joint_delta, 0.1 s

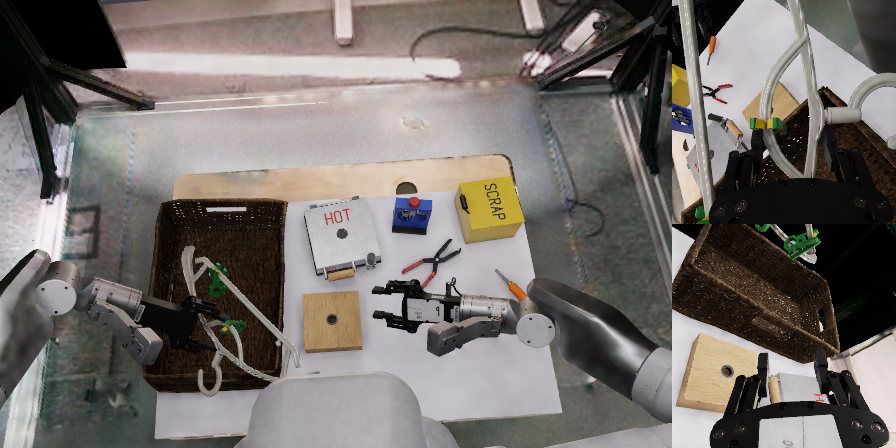R joints 43 78 -82 -114 11 -33 9, 311 -87 224, 25 94 -24, 76 -4 65, 38. L joints -90 79 114 -98 -37 -52 -64, 281 202 236, -21 -83 -51, -70 49 -51, 48. Camera 14 -5 1238, 41 -1 -91, -7 -100 -2

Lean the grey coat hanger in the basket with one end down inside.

R502547498509547477539501 L500500500500500500500461
